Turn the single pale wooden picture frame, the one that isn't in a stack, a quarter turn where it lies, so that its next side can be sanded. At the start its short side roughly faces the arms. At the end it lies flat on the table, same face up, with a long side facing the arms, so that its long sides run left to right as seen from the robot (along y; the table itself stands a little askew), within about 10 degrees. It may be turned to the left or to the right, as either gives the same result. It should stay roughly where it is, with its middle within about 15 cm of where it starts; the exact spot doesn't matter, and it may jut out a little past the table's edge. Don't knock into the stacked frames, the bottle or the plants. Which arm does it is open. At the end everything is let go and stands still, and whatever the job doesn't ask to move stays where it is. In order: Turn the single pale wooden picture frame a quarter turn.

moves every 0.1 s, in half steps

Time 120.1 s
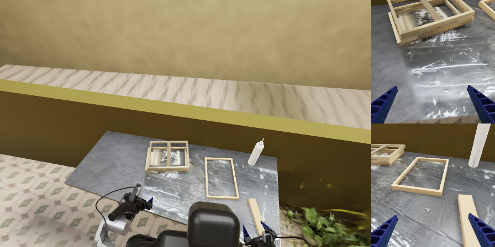C545 R599777333482527595598499519104e605716212 L448778372529557577593501464104e417753257

R500500512
R499500524498502500500
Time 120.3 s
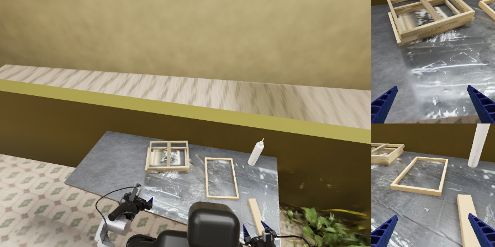C545 R599777335482527595598499519104e606717213 L448778372529557577593501464104e417753257

R496500531496502501500
R494498531
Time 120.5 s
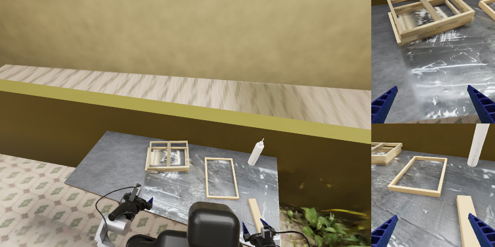C545 R599778338483529594598499518104e608719215 L448778372529557577593501464104e417753257

R494498531498502500500
R497498521
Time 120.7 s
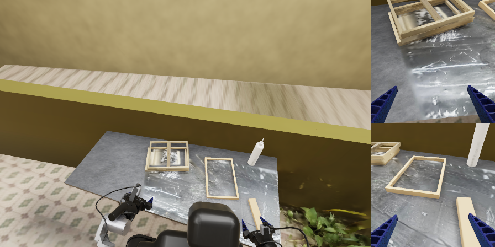C545 R599778340484530594599499517104e610720216 L448778372529557577593501464104e417753257

R495498521498502502491
R498502527496502501491
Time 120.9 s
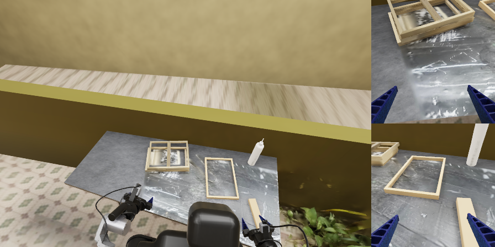C545 R599778343485531594599499516098e612721218 L448778372529557577593501464104e417753257

R494498531498502500494
R494498531498502500500
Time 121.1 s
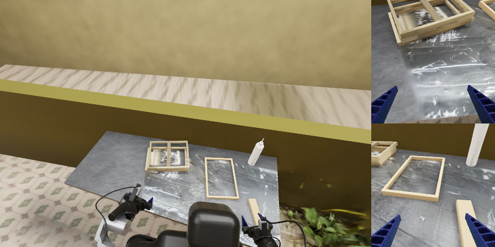C545 R599778346486532594599499515095e614723220 L448778372529557577593501464104e417753257

R494500531496502501500
R494498531
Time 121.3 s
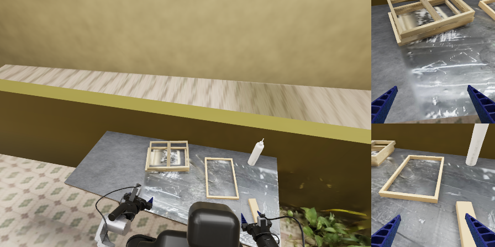C545 R599778349487533593599499514095e616725223 L448778372529557577593501464104e417753257

R494498531498502500500
R495500525
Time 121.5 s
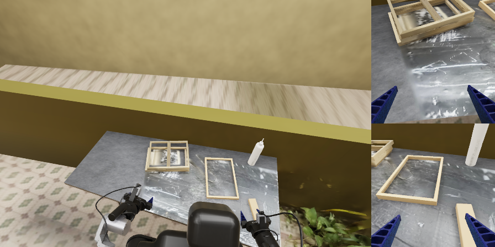C545 R599778352488534593599499513095e618727225 L448778372529557577593501464104e417753257

R495498525498500502493
R498502527496502503493
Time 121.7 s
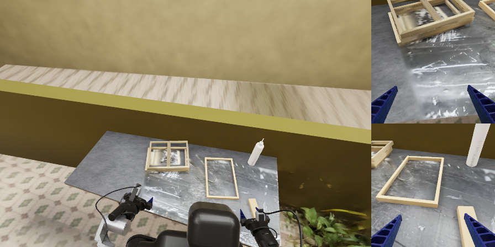C545 R598778354488535593599500513090e620728228 L448778372529557577593501464104e417753257

R498502531496502501500
R496502529496502501500
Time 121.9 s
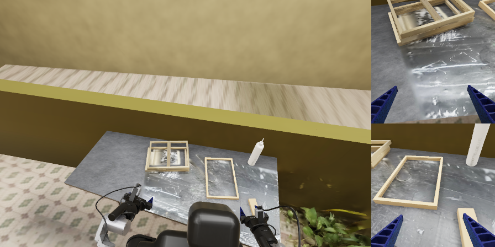C545 R598778357489536593599500512088e622729231 L448778372529557577593501464104e417753257

R496500531496502499500
R496502531494502501500
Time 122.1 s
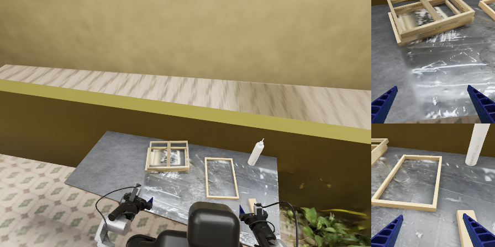C545 R598779360490538592599500511088e624731235 L448778372529557577593501464104e417753257

R496500531
R497500525498502500500
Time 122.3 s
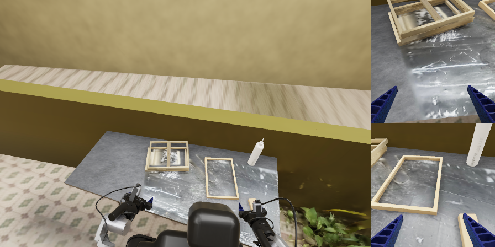C545 R598778362490539592599501511088e626731238 L448778372529557577593501464104e417753257

R499504522496502499492
R498502527494502501492
